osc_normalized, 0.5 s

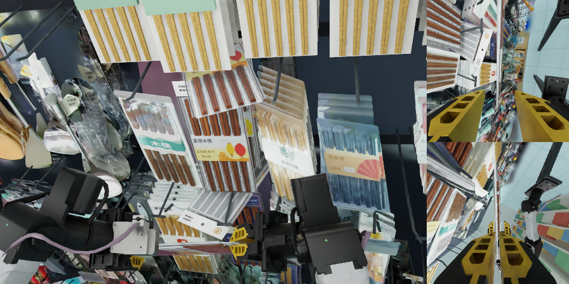R 158 -46 1094, 16 88 -45, -90 -5 -42, 3. L 146 142 1089, 43 -36 -83, -90 -8 -43, 45. Camera -248 -204 1743, 69 26 -67, 19 -96 -18

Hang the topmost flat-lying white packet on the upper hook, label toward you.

[0.001, -0.001, -0.003, 0.000, 0.000, 0.000, 1.00, 0.019, -0.021, -0.046, 0.011, 0.004, -0.004, 0.05]
